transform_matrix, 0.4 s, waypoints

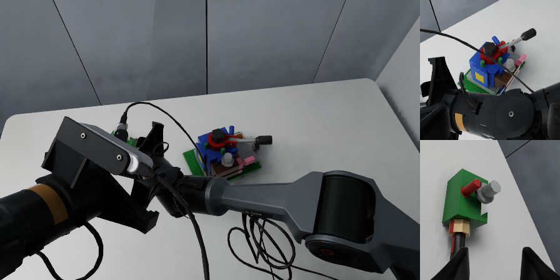R 381 163 141, 76 37 -54, 65 -40 65, 36. L 214 123 349, 60 -52 -60, -64 -77 2, 70. Camera 10 48 710, 55 -8 -83, -14 -99 0
right matrix: -0.022 0.651 0.759 0.381 0.842 -0.397 0.365 0.163 0.539 0.647 -0.540 0.141; gripper: 0.036
left matrix: 0.474 -0.641 0.604 0.214 -0.376 -0.767 -0.520 0.123 0.797 0.020 -0.604 0.349; gripper: 0.070

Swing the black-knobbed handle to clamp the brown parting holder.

right matrix: -0.027 0.655 0.755 0.380 0.846 -0.388 0.366 0.162 0.533 0.648 -0.544 0.136; gripper: 0.035
left matrix: 0.469 -0.651 0.597 0.214 -0.377 -0.758 -0.532 0.123 0.799 0.024 -0.601 0.350
